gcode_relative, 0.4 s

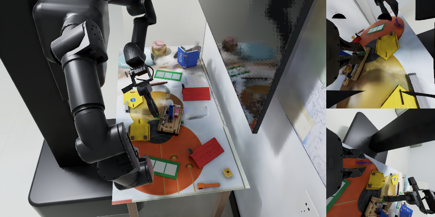R 77 -194 48, -24 71 -66, 94 33 0, 30. L 240 20 62, 34 -56 -75, 27 83 -49, 13. Camera 194 -895 1032, 7 70 -71, 100 -9 0

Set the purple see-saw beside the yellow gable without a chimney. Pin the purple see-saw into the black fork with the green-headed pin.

T1 G91 G1 X-3.4 Y11.4 Z-11.4 A0.0 B0.0 C0.0 S30.5
T2 G91 G1 X0.0 Y0.0 Z0.0 A0.0 B0.0 C0.0 S0.0
